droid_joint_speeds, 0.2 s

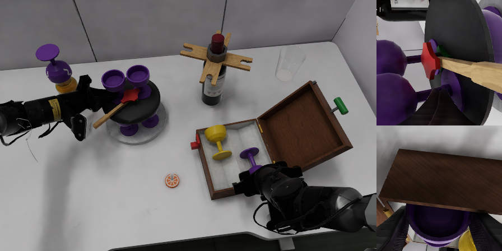R joints 46 89 -23 -78 26 -74, 244 -189 61, 55 -4 -83, -13 98 -14, 55. L joints 2 122 -68 82 -57 50, 468 150 115, 48 -79 -38, -20 32 -93, 0. Camera 17 1 694, 51 -5 -86, -10 -99 0

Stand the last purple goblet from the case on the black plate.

[0.00, 0.00, 0.00, 0.00, 0.00, 0.00, 0.54, 0.01, -0.01, 0.01, 0.01, -0.01, 0.01, 1.00]
